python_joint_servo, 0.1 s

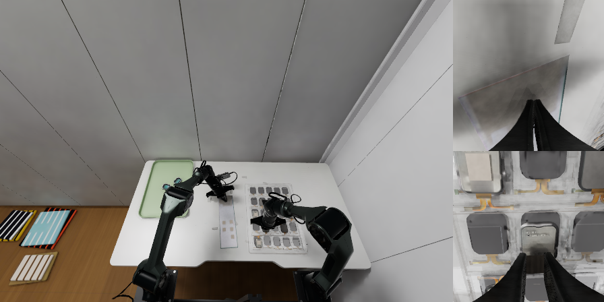R joints 33 110 -50 0 40 34, 235 -152 36, -4 -1 -100, 0 -100 1, 15. L joints -18 144 -105 -35 65 -1, 389 47 17, -25 -47 -85, 6 -88 47, 0. Camera -78 52 977, 65 0 -76, 1 -100 1
right.servo_j([0.572, 1.911, -0.873, -0.007, 0.696, 0.594])
right.gripper.move(0.015)
left.servo_j([-0.320, 2.512, -1.836, -0.605, 1.143, -0.016])
left.gripper.move(0.000)

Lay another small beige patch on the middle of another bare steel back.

right.servo_j([0.553, 1.890, -0.867, -0.027, 0.676, 0.591])
right.gripper.move(0.011)
left.servo_j([-0.316, 2.534, -1.828, -0.592, 1.135, -0.016])
